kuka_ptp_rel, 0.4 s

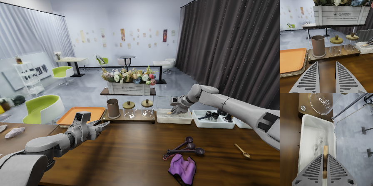R joints 7 -43 -60 -73 -9 -21 50, 774 -225 58, 53 22 -82, 84 -10 53, 11. L joints 67 13 -16 -149 -11 68 -21, 558 240 161, 87 -23 -44, -26 -97 0, 52. Base. Camera 54 22 609, 89 1 -46, 0 -100 -2

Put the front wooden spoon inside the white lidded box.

R: PTP_REL {A1 -0.03, A2 0.77, A3 -0.25, A4 1.64, A5 -0.10, A6 0.90, A7 -0.54}
R: GRIP(4.6)
L: GRIP(52.4)
